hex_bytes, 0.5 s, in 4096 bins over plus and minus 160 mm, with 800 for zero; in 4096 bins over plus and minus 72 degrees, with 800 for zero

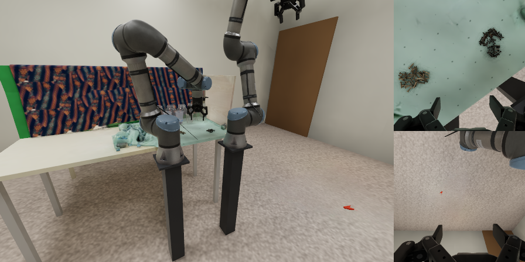R 511 -270 1033, 39 88 28, -52 -5 85, 88. L 5 323 1122, 0 100 0, 98 0 -19, 85. Camera 445, 0 34 94, 100 0 0

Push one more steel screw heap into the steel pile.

8008008008008008000008028048028007FF809015
